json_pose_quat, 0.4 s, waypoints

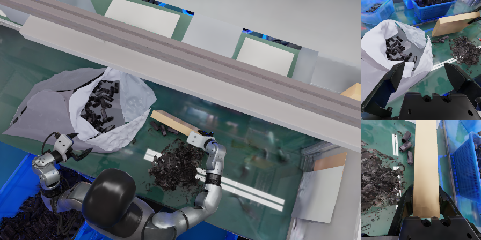R 383 -123 124, 35 57 -74, 92 -8 38, 32. L 159 281 221, 77 -29 -57, -36 -93 -1, 82. Camera 113 -166 1181, 28 13 -95, 39 -92 -1
{"right": {"position": [0.383, -0.123, 0.124], "rotation": [0.076, -0.646, -0.674, -0.351], "gripper": 0.032}, "left": {"position": [0.159, 0.281, 0.221], "rotation": [0.079, 0.871, -0.164, 0.457], "gripper": 0.082}}

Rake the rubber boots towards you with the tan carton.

{"right": {"position": [0.392, -0.169, 0.140], "rotation": [0.090, -0.795, -0.485, -0.353], "gripper": 0.000}}
